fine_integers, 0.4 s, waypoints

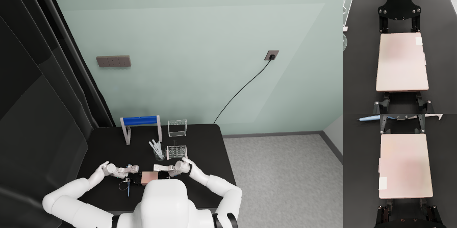R 335 61 36, 1 64 -77, 100 -1 1, 52. L 333 205 34, 1 -70 -71, -100 0 0, 51. Camera -87 -31 1228, 66 0 -75, -2 -100 -1
33478,6058,3613,-18338,-18159,-6673,5205,33274,20455,3411,17712,-17655,7261,5073

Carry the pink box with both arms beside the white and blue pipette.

33052,6457,3003,-18137,-18125,-6714,5148,33040,20048,2674,17522,-17642,7325,5176
